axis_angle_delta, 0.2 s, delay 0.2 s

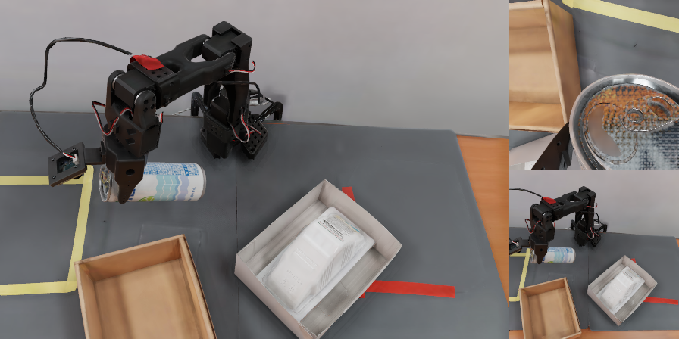R 154 -151 135, 21 -17 -96, -95 -26 -16, 51. Camera 492 -42 686, -55 9 -83, 3 100 9

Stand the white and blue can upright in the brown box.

position: 5.2 0.5 6.1; rotation: -0.66 -0.53 0.53 36.0; gripper: 3.0
